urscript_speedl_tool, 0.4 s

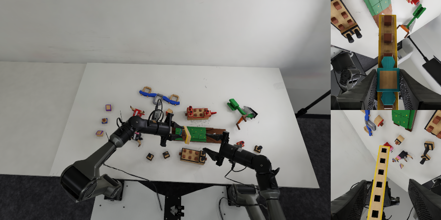R 177 755 253, -71 47 53, -15 63 -76, 60. L 59 748 302, 84 53 9, 24 -52 82, 30. Camera 996, -1 88 48, 100 1 0

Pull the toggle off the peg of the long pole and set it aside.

speedl(in_tool([-0.043, -0.026, 0.010, -0.03, -0.19, 0.29]), a=5) # right
rq_move(104) # right
speedl(in_tool([0.007, -0.003, 0.011, 0.02, 0.01, -0.06]), a=5) # left
rq_move(255) # left
